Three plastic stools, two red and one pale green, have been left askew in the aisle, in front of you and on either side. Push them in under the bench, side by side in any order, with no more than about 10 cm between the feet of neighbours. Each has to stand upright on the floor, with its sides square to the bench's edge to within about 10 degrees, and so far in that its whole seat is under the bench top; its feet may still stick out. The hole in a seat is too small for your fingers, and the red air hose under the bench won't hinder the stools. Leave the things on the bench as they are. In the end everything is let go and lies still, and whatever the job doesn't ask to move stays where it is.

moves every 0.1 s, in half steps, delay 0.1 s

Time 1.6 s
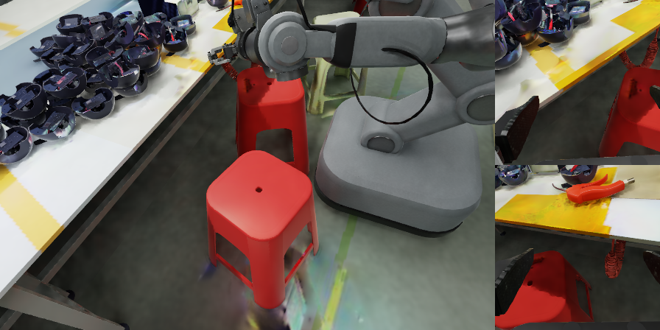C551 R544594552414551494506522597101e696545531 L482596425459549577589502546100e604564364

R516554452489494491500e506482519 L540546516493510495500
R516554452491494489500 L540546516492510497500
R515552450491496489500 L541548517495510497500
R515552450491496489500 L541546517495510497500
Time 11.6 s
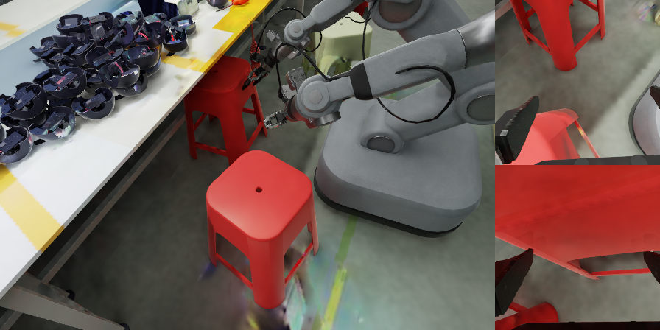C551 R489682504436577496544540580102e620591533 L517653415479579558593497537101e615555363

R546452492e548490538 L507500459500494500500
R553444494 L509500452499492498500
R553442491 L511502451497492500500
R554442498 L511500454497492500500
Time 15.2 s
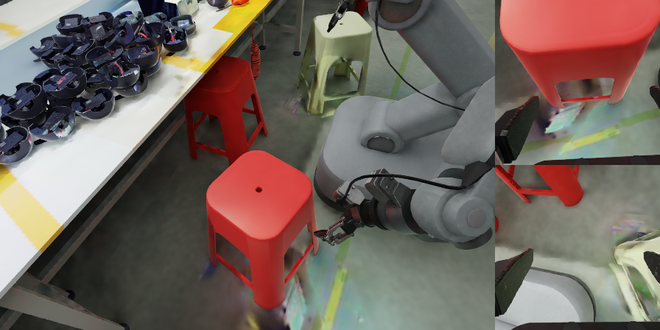C551 R582652561454589491524522594102e660510594 L537658331458583537565499576100e620546359

R566506543505490490500 L496500501
R569506538504490489500 L496500501
R569506541504490489500 L496500501
R568506542505490490500
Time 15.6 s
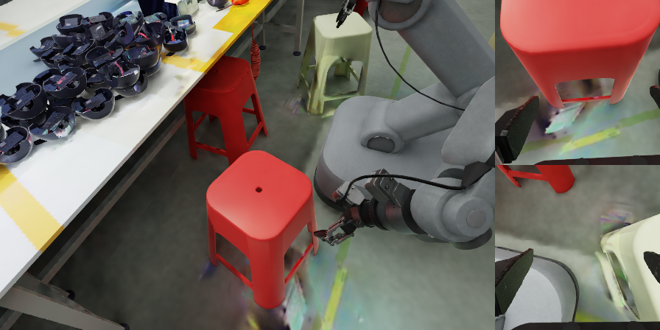C551 R593652570460591491519518597102e646499600 L536658332458583537565499576100e620546359

R568504542505490490500e445472513
R569504543502490490500e450476509
R566504543502490490500
R569504546505492490500
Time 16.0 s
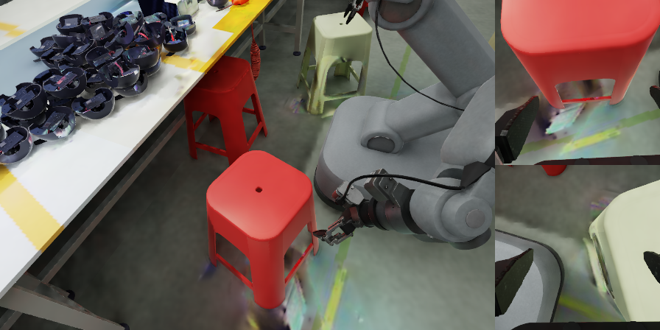C551 R605653579465593491513515598102e637494602 L536658332458583537565499576100e619546359

R568504545505492490500
R566504543505490490500
R565502545503490492500
R565502545503490492500
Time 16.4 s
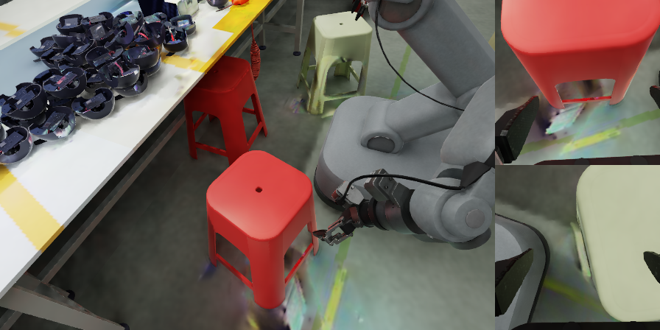C551 R615653587469595492508511599102e633492602 L536658332458583537565499576100e619546359

R566502546505492490500
R565502545506492492500
R565502545505490490500e511500498
R566502543503490492500e517502498
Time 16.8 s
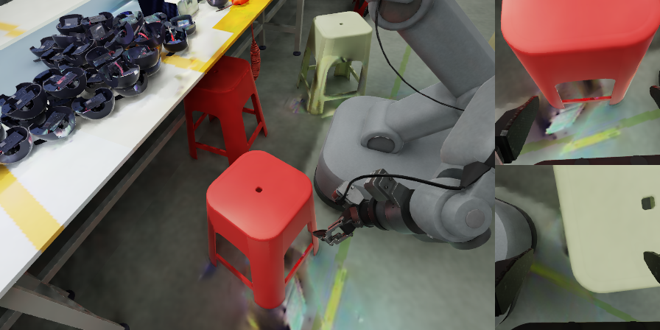C551 R627653595475596493502508600102e632492602 L536658332458583537565499576100e619546359

R562504547505492493500
R565508547506490492500
R563510543503490492500
R563514543503492492500
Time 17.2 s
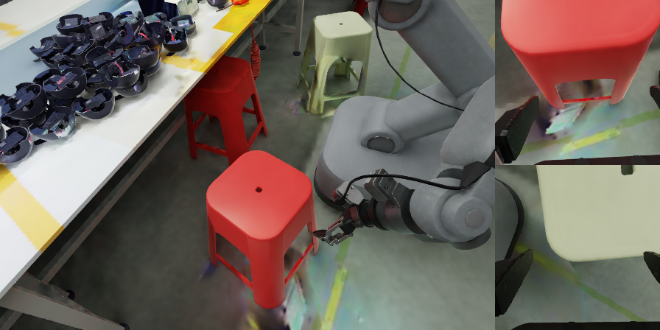C551 R638654604480598495495505600102e635493602 L536658332458583537565499576100e619546359

R563516546505492490500
R559516544503492492500
R554518541505492493500e540520492
R547518536505494493500
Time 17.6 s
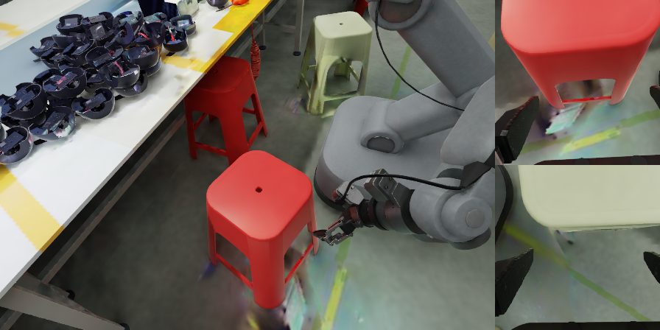C551 R651657614486599496488502599102e640497601 L536658332458583537565499576100e619546359

R536514527503496495500
R521508519
R517506514502498499500
R520508511500496497500
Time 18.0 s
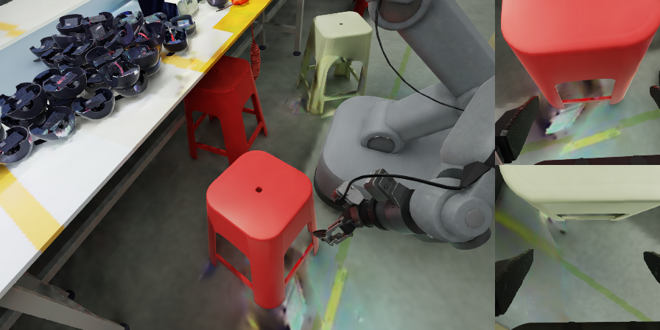C551 R656659618487599498486501599102e646499600 L536658332458583537565499576100e619546359

R523508512
R518506511
R518506508502498496500
R516506507
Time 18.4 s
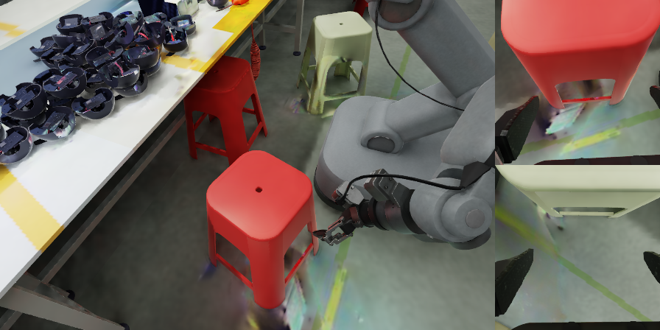C551 R659660620489599498484500599102e648501599 L536658332458583537565499576100e619546359

R514506507
R518506506500498497500
R512504505
R506502500
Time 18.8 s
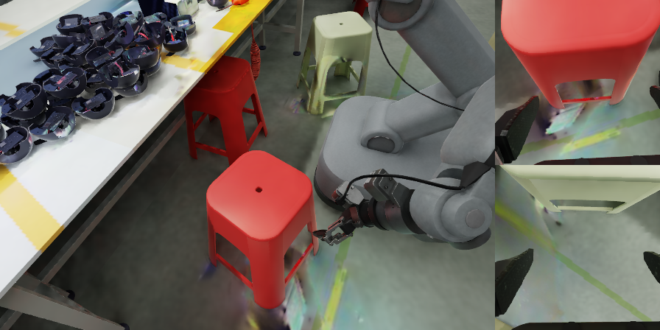C551 R661661622490599498482500598102e650502599 L536658332458583537565499576100e619546359

R504502499
R505502496
R505502496
R505500496
R503500497
hold
R494524500500502503500 L494522502
R487548500498502507500 L490542506
R480558504501504510500 L488554510
